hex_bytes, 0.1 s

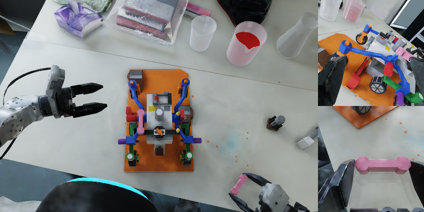R 209 640 39, -67 47 58, 66 1 75, 60. L -144 527 239, 95 15 27, 31 -46 -83, 73. Camera 682, 0 93 37, 100 0 0

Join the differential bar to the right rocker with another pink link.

9158398A68F28747C06F18008008008008008001A6
